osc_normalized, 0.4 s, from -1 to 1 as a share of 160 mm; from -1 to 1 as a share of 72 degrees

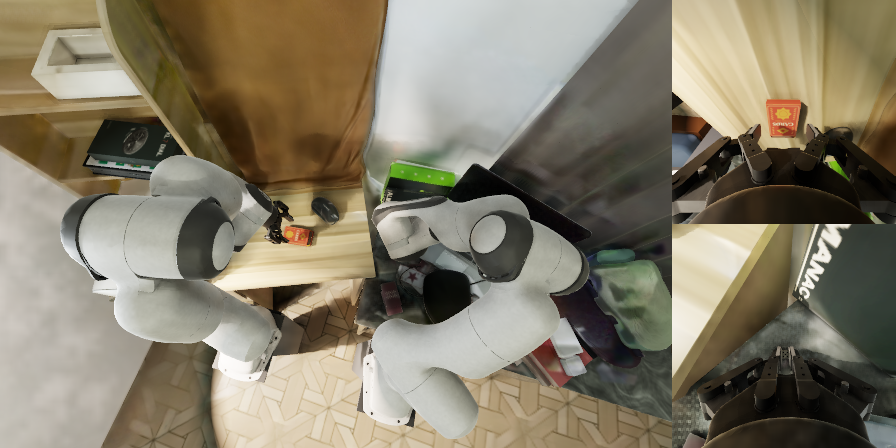R 450 -159 -39, 23 25 -94, 74 -67 0, 12. L 337 216 59, 5 -45 -89, 99 10 0, 72. Camera -3 -39 1055, 37 9 -92, 25 -97 1

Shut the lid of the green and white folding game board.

[-0.053, 0.040, 0.439, 0.002, 0.001, 0.000, 1.00, -0.204, 0.538, 0.157, -0.055, -0.147, 0.130, 0.18]
